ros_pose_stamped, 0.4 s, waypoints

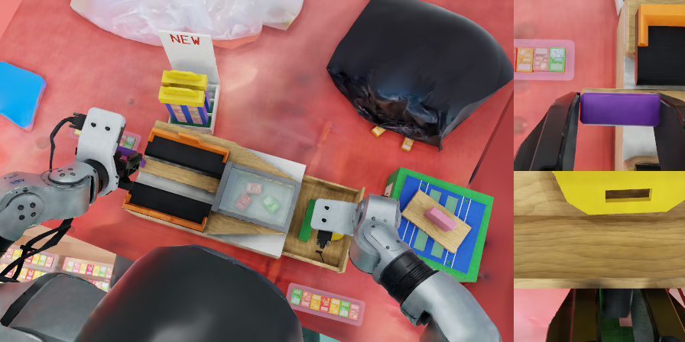R 267 -130 46, 2 -11 -99, 98 19 0, 12. L 190 274 130, 56 10 -82, 19 -98 1, 34. Camera 115 -1 788, 22 11 -97, 46 -89 0
right_pose: {position: {x: 0.2668, y: -0.1303, z: 0.0463}, orientation: {x: 0.635, y: 0.770, z: -0.035, w: 0.045}}
right_gripper: {position: 0.0120}
left_pose: {position: {x: 0.1903, y: 0.2737, z: 0.1298}, orientation: {x: -0.950, y: -0.090, z: -0.298, w: 0.022}}
left_gripper: {position: 0.0339}

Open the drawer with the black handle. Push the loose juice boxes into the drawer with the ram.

right_pose: {position: {x: 0.2671, y: -0.1359, z: 0.0469}, orientation: {x: 0.638, y: 0.767, z: -0.040, w: 0.047}}
right_gripper: {position: 0.0405}
left_pose: {position: {x: 0.1901, y: 0.2737, z: 0.1298}, orientation: {x: -0.950, y: -0.090, z: -0.298, w: 0.022}}
left_gripper: {position: 0.0259}
